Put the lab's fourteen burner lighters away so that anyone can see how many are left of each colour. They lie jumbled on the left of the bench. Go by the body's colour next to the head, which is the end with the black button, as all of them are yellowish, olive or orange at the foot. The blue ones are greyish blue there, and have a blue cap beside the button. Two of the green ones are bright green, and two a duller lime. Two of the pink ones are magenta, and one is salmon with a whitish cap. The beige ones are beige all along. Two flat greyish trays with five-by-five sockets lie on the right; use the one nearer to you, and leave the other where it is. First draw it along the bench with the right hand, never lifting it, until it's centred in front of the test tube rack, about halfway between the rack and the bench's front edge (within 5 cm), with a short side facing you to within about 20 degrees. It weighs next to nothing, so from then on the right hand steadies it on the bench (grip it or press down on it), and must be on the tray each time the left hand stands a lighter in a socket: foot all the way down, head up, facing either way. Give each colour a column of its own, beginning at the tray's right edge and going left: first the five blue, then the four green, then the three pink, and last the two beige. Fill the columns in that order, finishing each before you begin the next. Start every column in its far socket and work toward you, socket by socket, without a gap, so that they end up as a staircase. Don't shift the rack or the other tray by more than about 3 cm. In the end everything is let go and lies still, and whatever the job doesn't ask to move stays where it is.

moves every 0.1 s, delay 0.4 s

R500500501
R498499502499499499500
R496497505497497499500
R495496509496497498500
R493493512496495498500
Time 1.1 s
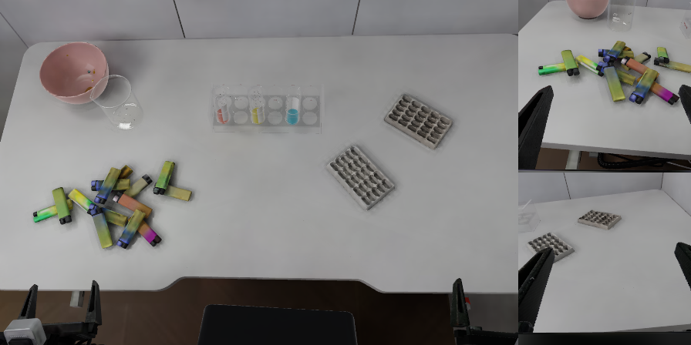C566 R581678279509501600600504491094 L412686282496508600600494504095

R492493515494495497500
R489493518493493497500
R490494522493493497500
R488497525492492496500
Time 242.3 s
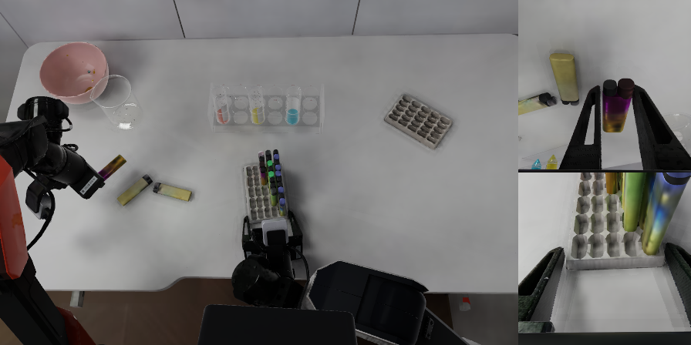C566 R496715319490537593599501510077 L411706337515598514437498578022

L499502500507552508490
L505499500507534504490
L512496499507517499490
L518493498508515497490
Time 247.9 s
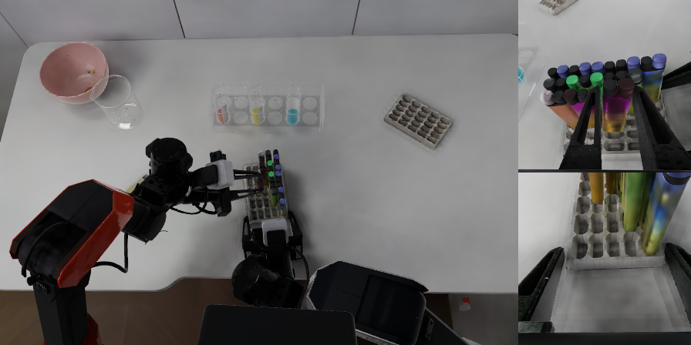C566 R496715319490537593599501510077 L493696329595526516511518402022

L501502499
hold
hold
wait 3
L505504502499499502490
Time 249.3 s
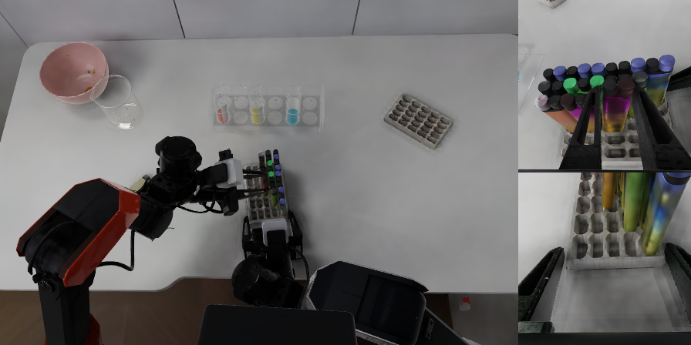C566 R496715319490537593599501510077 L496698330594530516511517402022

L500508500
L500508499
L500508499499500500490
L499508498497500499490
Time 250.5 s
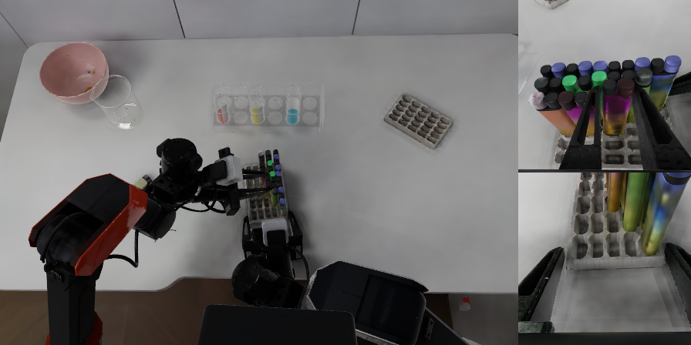C566 R496715319490537593599501510077 L497699331596525515513510401022

L499504500
L499504499
L498504500
L498504500
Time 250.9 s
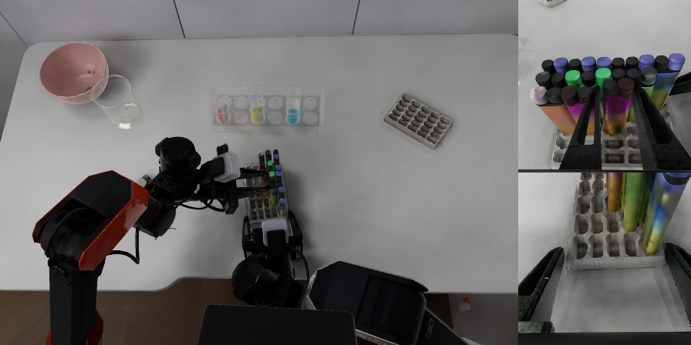C566 R496715319490537593599501510077 L497700331596524513512506401022

L499503500
L500503499
L500503499
L499503499
L499503499
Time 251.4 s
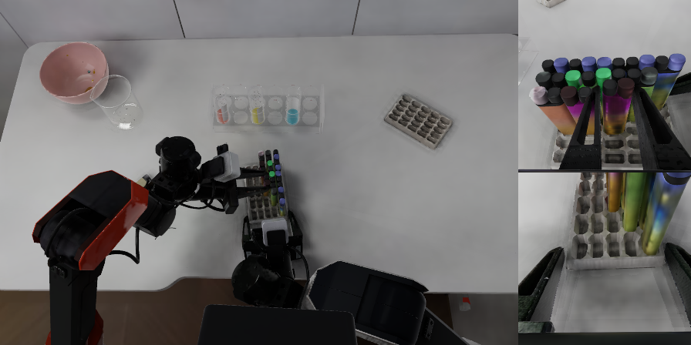C566 R496715319490537593599501510077 L497700331596524513512506401022

L500503499
L500503499
L499502499
L499502500
L500502499
L500502499
L500502500
L499502500
L499502500
hold
L500502499500500500514
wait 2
L502488505505500497492
L502486504505500497491
L502489503504500498494
L501492501
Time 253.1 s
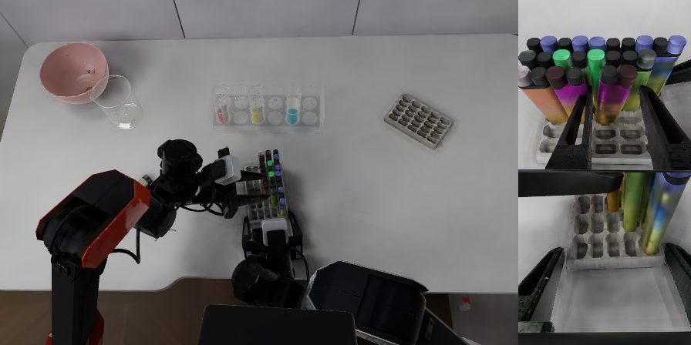C566 R496715319490537593599501510077 L496705330595528511512500401035

L500495501
L500497501
L497497500
L495496499
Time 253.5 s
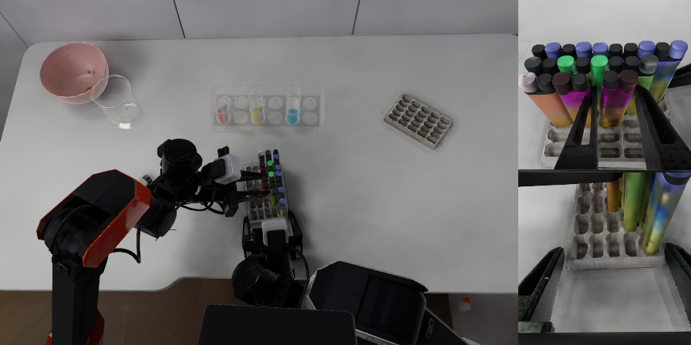C566 R496715319490537593599501510077 L496702331596526512512504401026

L487492498
L481490498
L479489500493495502500
L480488502487491503500
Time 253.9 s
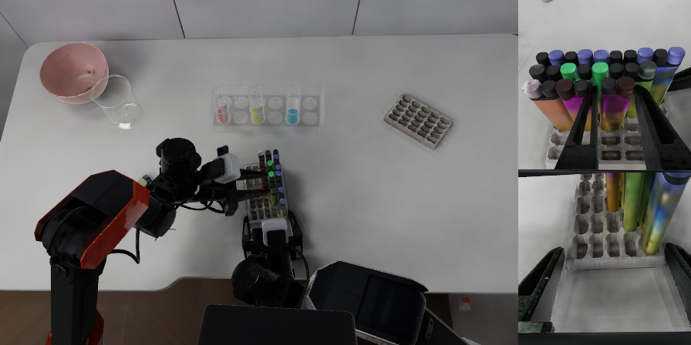C566 R496715319490537593599501510077 L496701331596525512511505401026

L483487502485490503500
L485487503486489503500
L486488505486489504500
L486489504486489504500
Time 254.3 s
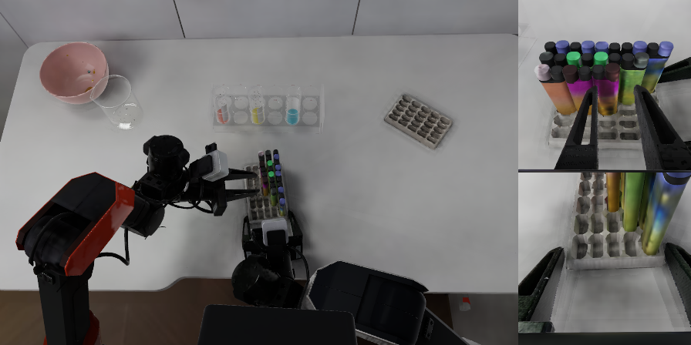C566 R496715319490537593599501510077 L490699330595529513516494401026

L485490504485489503500
L485492504485489503500
L485493504486489504500
L485494504486489504500
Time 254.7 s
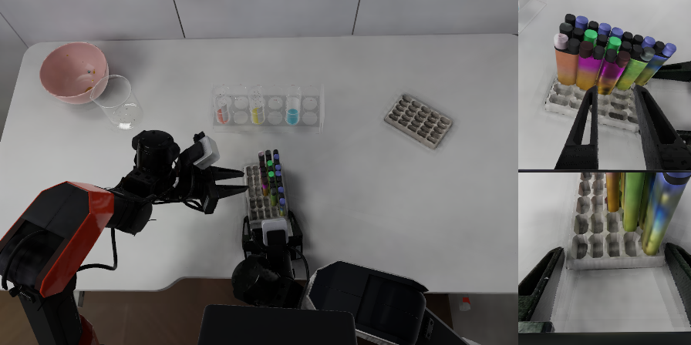C566 R496715319490537593599501510077 L484696331590539519531474409026

L485494503486488504500
L485494504485488504500
L485495503486488504500
L485496504486488504500
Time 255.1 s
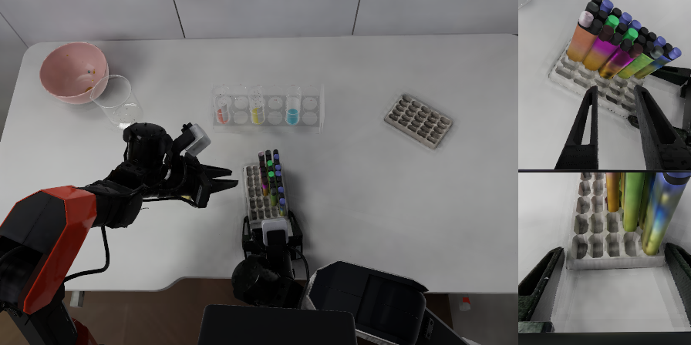C566 R496715319490537593599501510077 L479695331584549522546456422026

L485498503486488504500
L485498503486488504500
L484500503486488504500
L484500504487487504500
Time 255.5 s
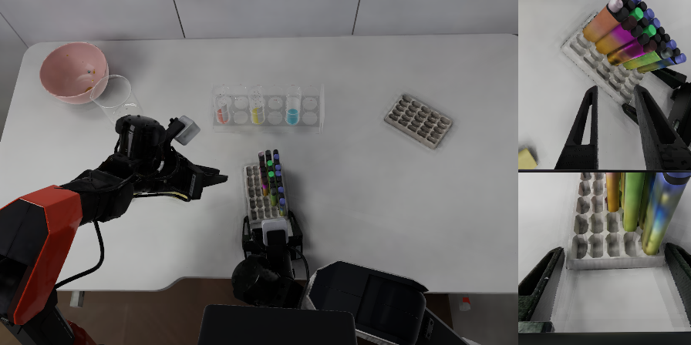C566 R496715319490537593599501510077 L473694332576560524562444445026

L485502504487487505500
L485502503486488505500
L485504503486488504500
L485506504487487505500
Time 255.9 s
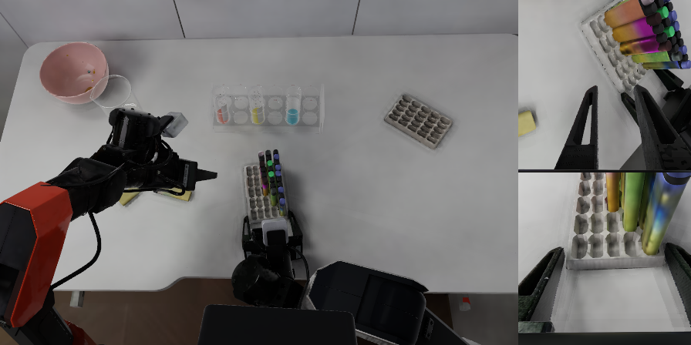C566 R496715319490537593599501510077 L469694333569568524571439465026

L485509503486487506500
L485509503486487505500
L485510503486487505500
L484511503486487506500
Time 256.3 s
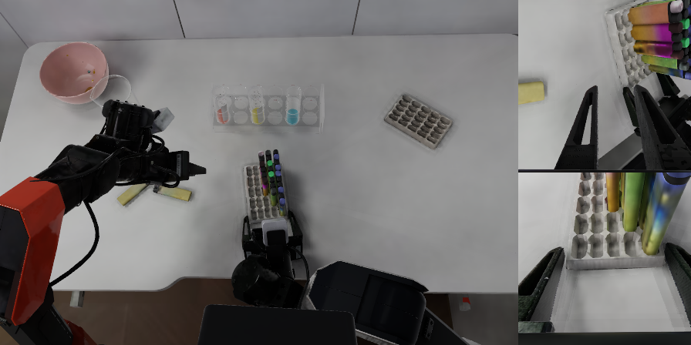C566 R496715319490537593599501510077 L463694334561576522579440489026

L484511503487487506500
L484512503487486506500
L484513503487486506500
L484514503487487506500
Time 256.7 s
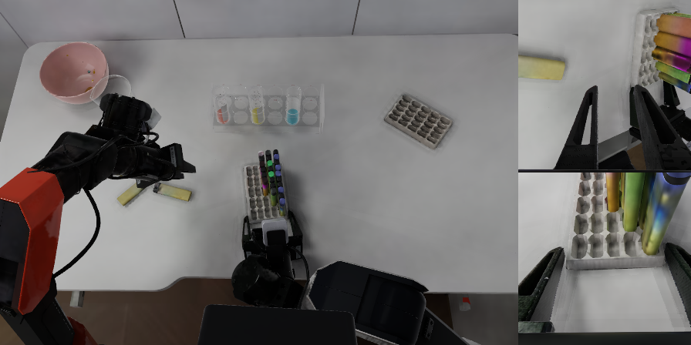C566 R496715319490537593599501510077 L457696334550585517583447517026

L483515503487487507500
L483515503487486507500
L483516503487486507500
L483516502487487507500
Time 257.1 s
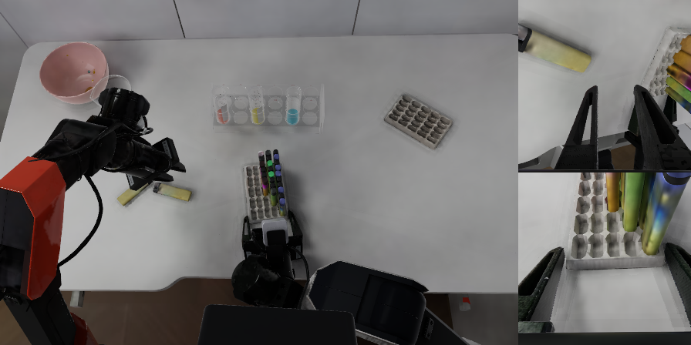C566 R496715319490537593599501510077 L452698335542590512582457538026

L483516502488487507500
L485516502489488507500
L490513501492492505500
L493512501493493504500
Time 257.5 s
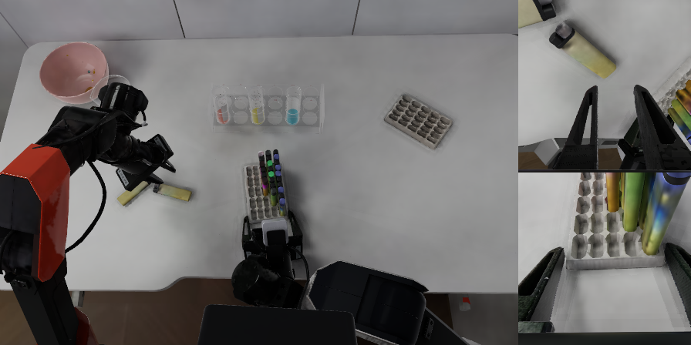C566 R496715319490537593599501510077 L446702335531595505576472559026

L493511500493493504500
L493511500493494504500
L495509500494496503500
L497507500492475503500
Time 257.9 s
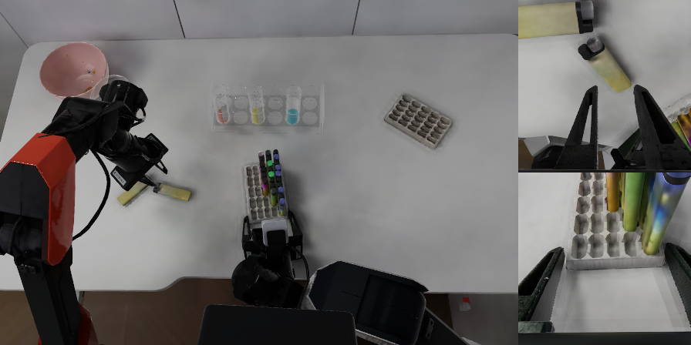C566 R496715319490537593599501510077 L443705336524597498569484571026

L498505500489453504500
L498506500493470502500
L498508499498494501500
L498510499
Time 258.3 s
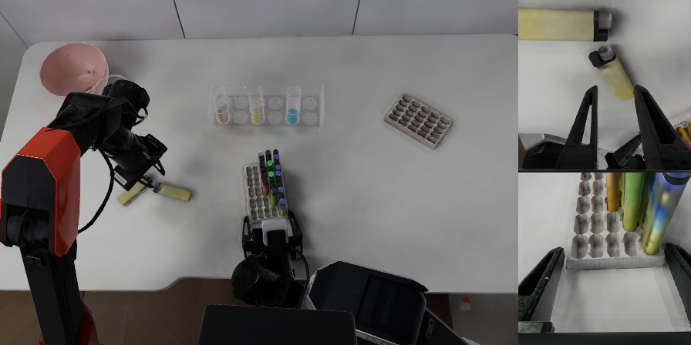C566 R496715319490537593599501510077 L441707336521598494554494584026

L498507499
L499505499
L499504499
L499504499
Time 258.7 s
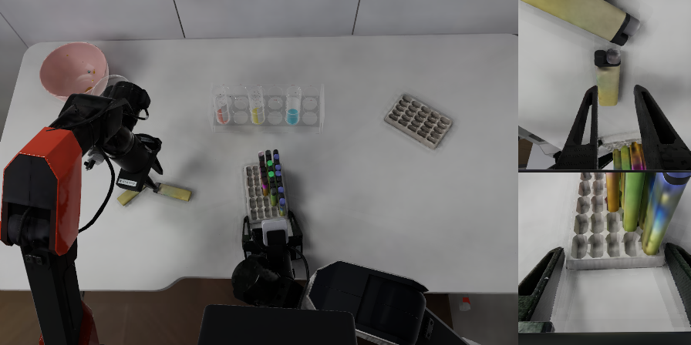C566 R496715319490537593599501510077 L441709336521598494530499595026

L499504499
L499503499
L499503499
L499502499
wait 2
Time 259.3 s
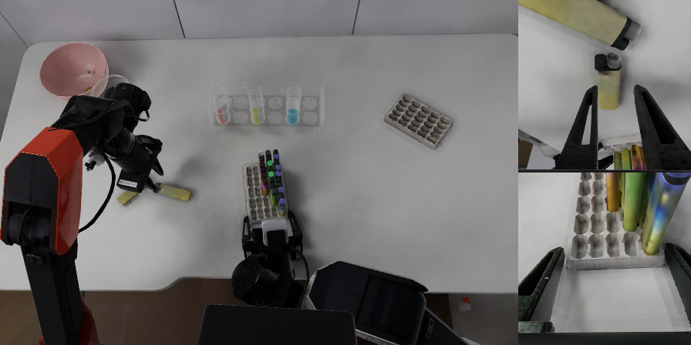C566 R496715319490537593599501510077 L441710336520598494530500595026

hold
hold
L500505498500498499500
L500510496500497499500
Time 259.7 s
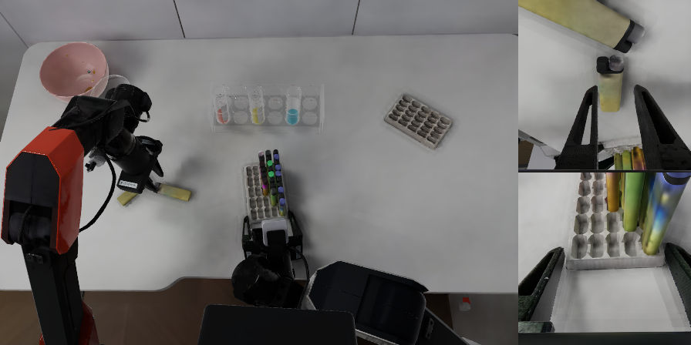C566 R496715319490537593599501510077 L441711336520598494530500595026

L499512496
L500511498
L501508499
L501507499
L501505500
L501503499
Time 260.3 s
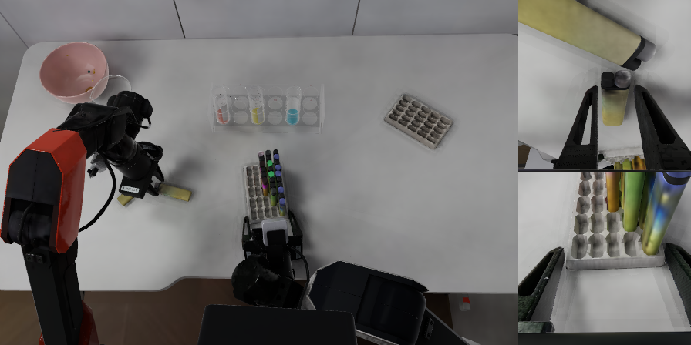C566 R496715319490537593599501510077 L440715335520598494529500596026

L501503499499500500475
L501503500499500500475
L501503500500500500479
L501503500500500500479
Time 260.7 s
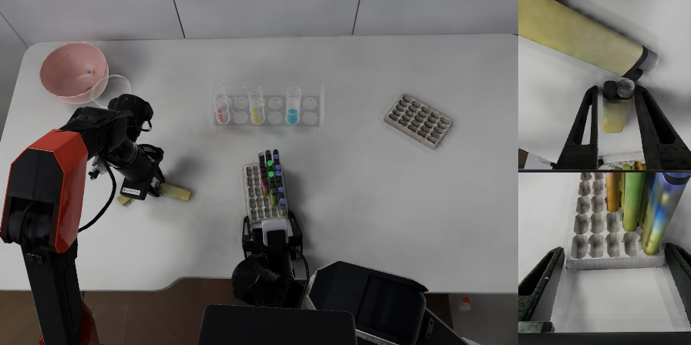C566 R496715319490537593599501510077 L440717335520598494529500596026

L501503500500500500479
L501500500
L501498500
L501491500
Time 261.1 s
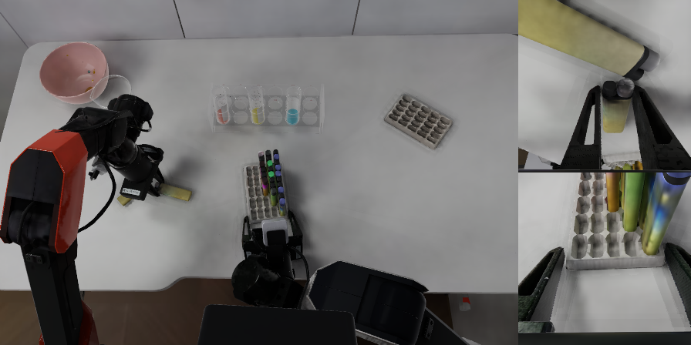C566 R496715319490537593599501510077 L440717335520598494529500596022

L501484500
L501473501
L501467501
L501476502
L501487502
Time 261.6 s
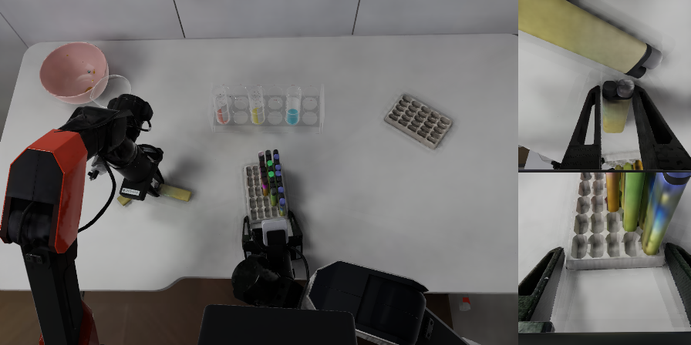C566 R496715319490537593599501510077 L440715335520598493529501596022

L501495500
L501496500
L501496500
L501496500
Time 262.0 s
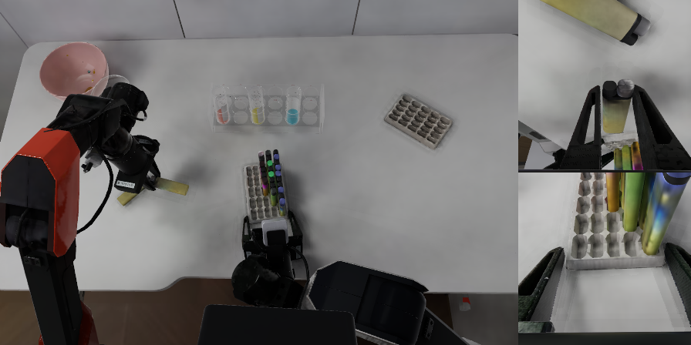C566 R496715319490537593599501510077 L440708335520598493529501596022

L501497500
L501498500
hold
hold
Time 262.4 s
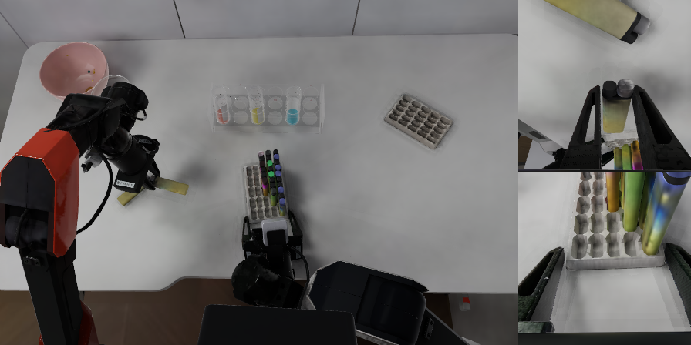C566 R496715319490537593599501510077 L440707335520598493528501596022

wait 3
L502497500503505497490
L505495501506510495490
L508492500508513493490
L510490500509514493490
L511488500510514494490
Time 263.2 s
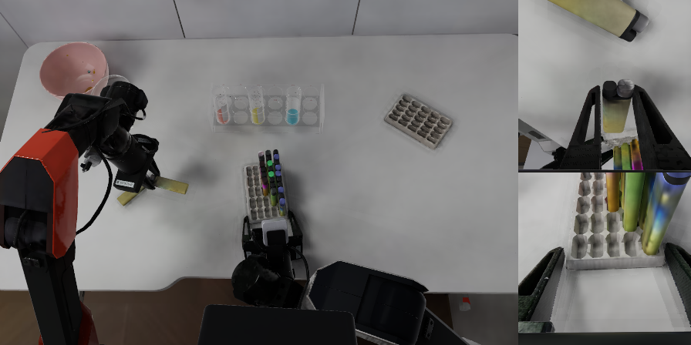C566 R496715319490537593599501510077 L441707335521598494531499595022

L513487500511514493490
L514487500511514493490
L513488500511515494490
L513488500512515495490
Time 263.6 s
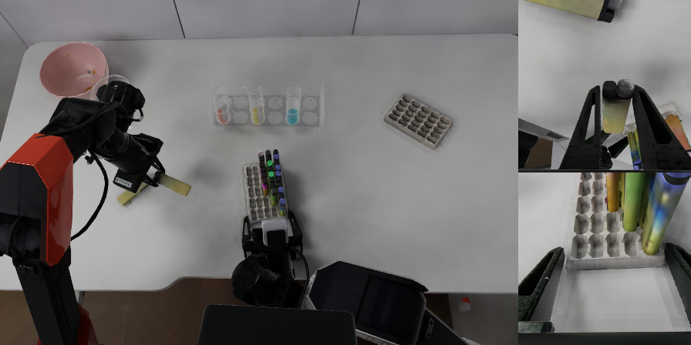C566 R496715319490537593599501510077 L445703336531595502549482585022

L513489499512514495490
L513489499512515494490
L513490499512515494490
L512491500512514495490
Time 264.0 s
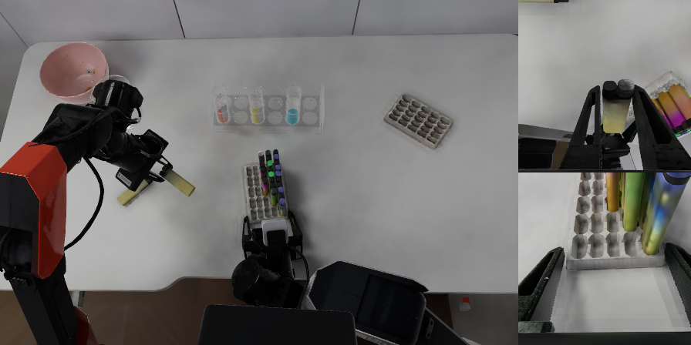C566 R496715319490537593599501510077 L449699337539591509563466569022

L512491499512514496490
L512491499512514496490
L513492499513514496490
L513493499513514496490
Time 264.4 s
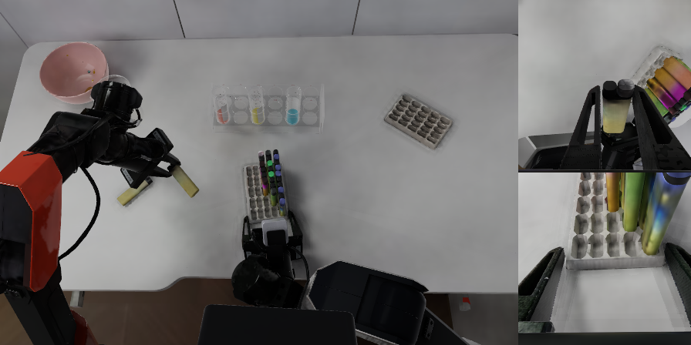C566 R496715319490537593599501510077 L453696337548587515571452551022

L513493498513515496490
L513493499514515496490
L512494499514514496490
L512495499514514497490
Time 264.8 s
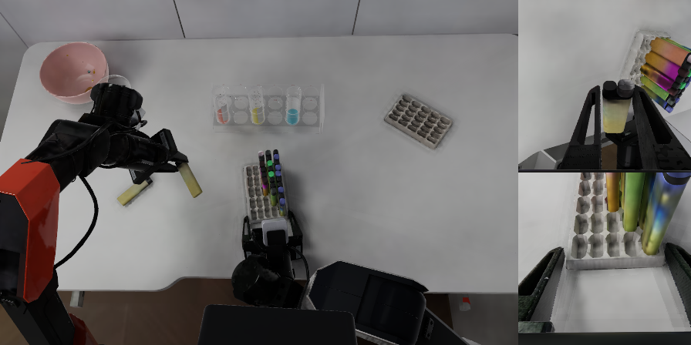C566 R496715319490537593599501510077 L458693338556581520576441527022

L512495499514513497490
L513496499515513497490
L512497498515514497490
L512498497515514497490
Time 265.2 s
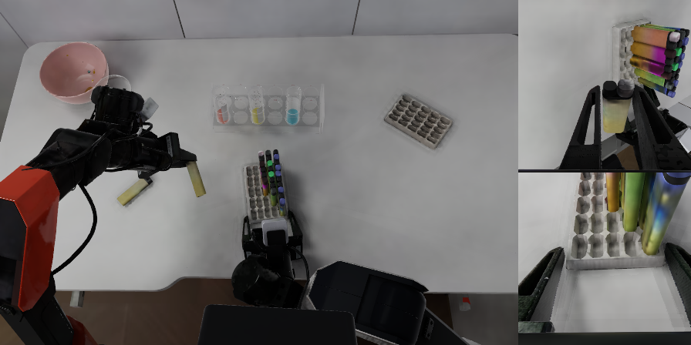C566 R496715319490537593599501510077 L462690338564573523576435498022

L512499498514513497490
L512500498514512498490
L512500499515512498490
L512501498515513497490
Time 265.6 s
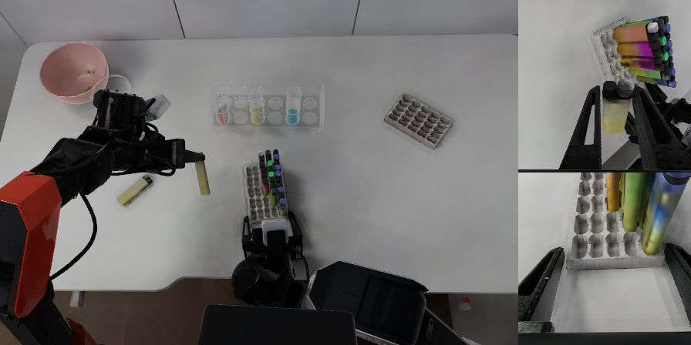C566 R496715319490537593599501510077 L466688338571565526570435470022

L512501498515513497490
L511504499515512498490
L512505499515511499490
L512507498515511499490
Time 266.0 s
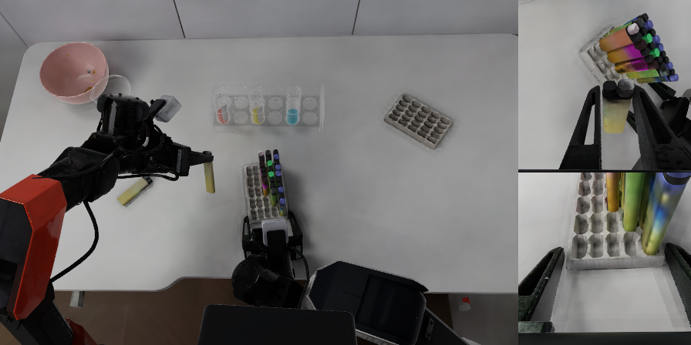C566 R496715319490537593599501510077 L471687339579555526559444442022

L512508498515512498490
L512509498515512498490
L511510498514511498490
L512510498514511498490
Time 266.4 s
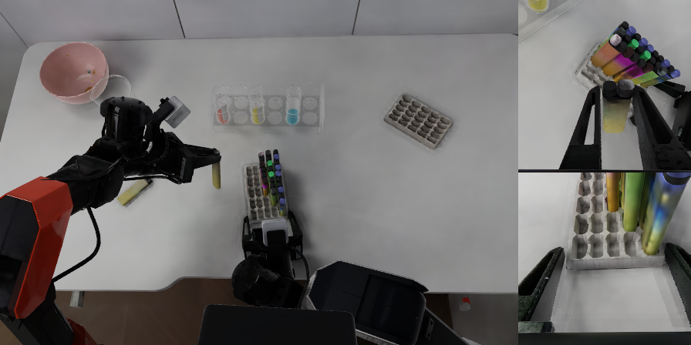C566 R496715319490537593599501510077 L475687339585546526547459421022

L511510498515510499490
L512511498515510499490
L512512498515511498490
L512512498515510498490
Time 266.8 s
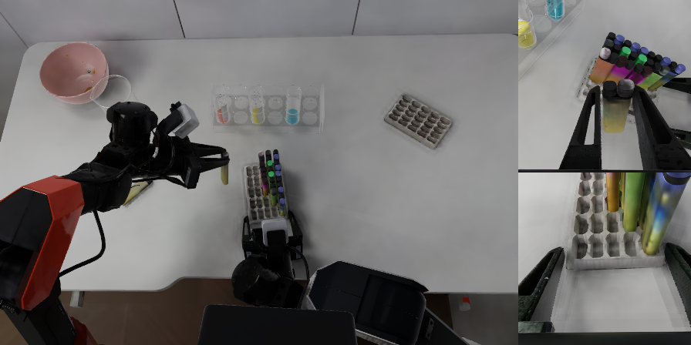C566 R496715319490537593599501510077 L478687339589539523534476409022

L511514498515510499490
L511514497515510499490
L511514499513508499490
L508514498507506499490
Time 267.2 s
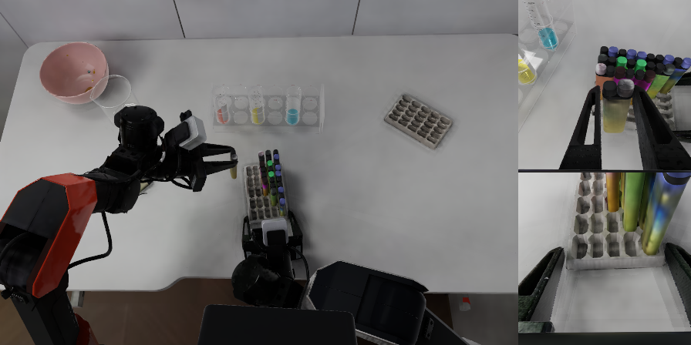C566 R496715319490537593599501510077 L482689339593530520521499402022

L507513499502503500490
L507512500
L507510500
L507510500
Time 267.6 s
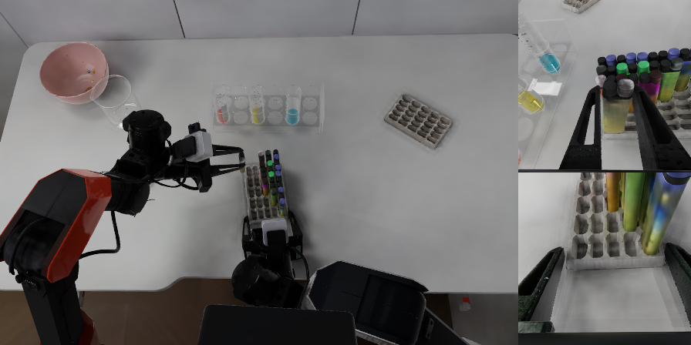C566 R496715319490537593599501510077 L486691339596525515511518402022

L507509501
L505507500
L503505499
L502504499
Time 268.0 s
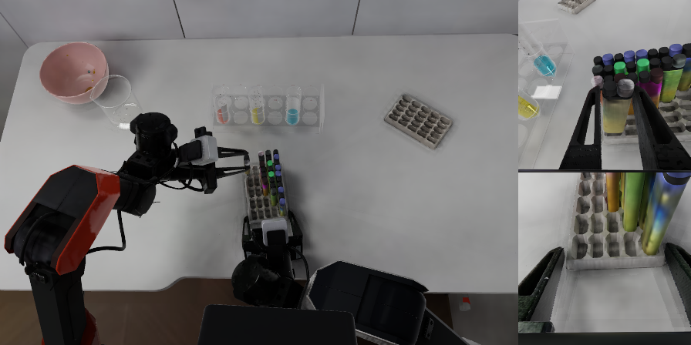C566 R496715319490537593599501510077 L488694339596525515510519402022

L501503499
L501503499
L501503499
L501503499
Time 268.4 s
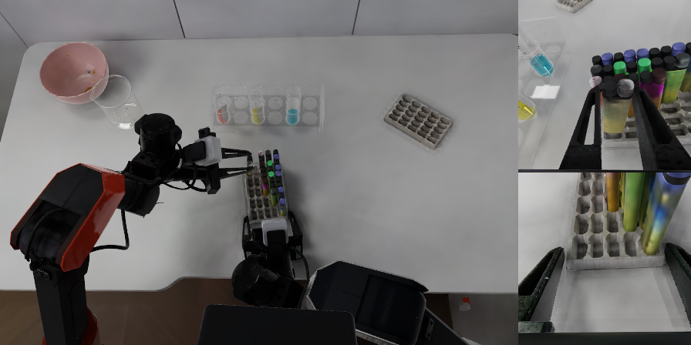C566 R496715319490537593599501510077 L489694339596525515510519402022

L501502500
hold
hold
hold
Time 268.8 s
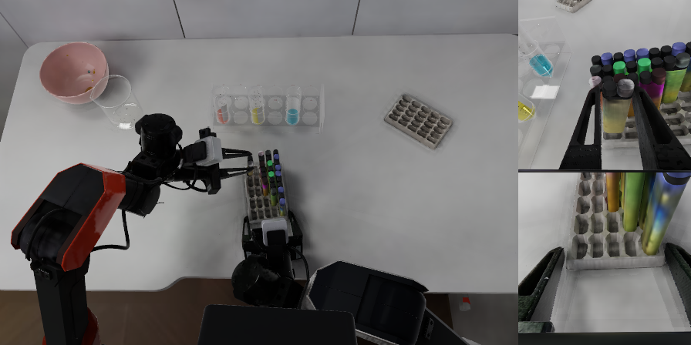C566 R496715319490537593599501510077 L489695339596525514510518402022

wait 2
L505504502500500502490
L509508504500500504490
L509507503
L505505501
L502505501
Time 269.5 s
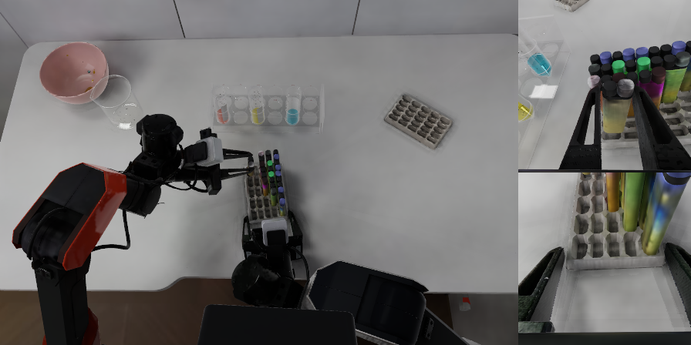C566 R496715319490537593599501510077 L489696340595526515510518402022

L500505501
L500506500
L500506500
L501506500
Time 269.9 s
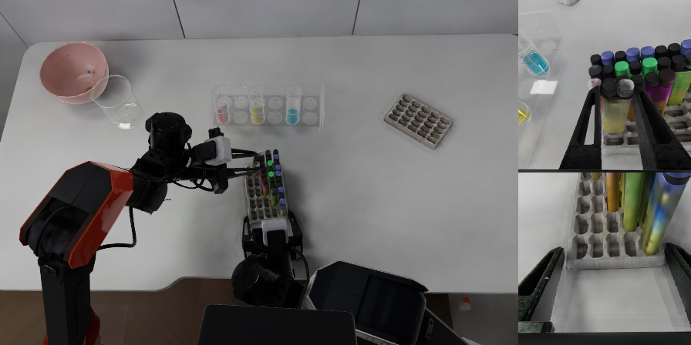C566 R496715319490537593599501510077 L492698340595528514509519402022

L501505499
L501504498499500499490
L500504497498500498490
L500505497496501498490
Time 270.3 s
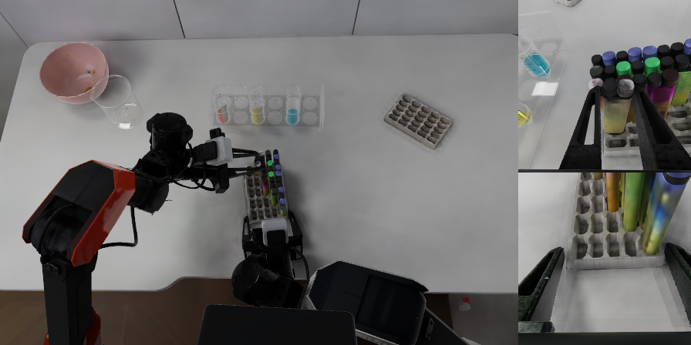C566 R496715319490537593599501510077 L492698341595528514509520402022

L498506500493501497490
L497506504491500496490
L497505503493500498490
L497506502495501498490
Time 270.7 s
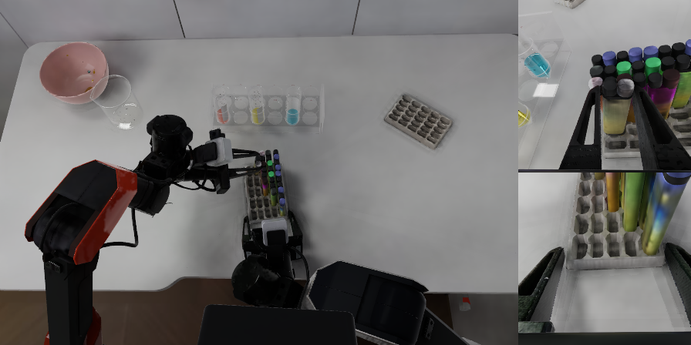C566 R496715319490537593599501510077 L492699341595526514510518402022

L497504503495501498490
L498504502496500499490
L498503501
L498502500
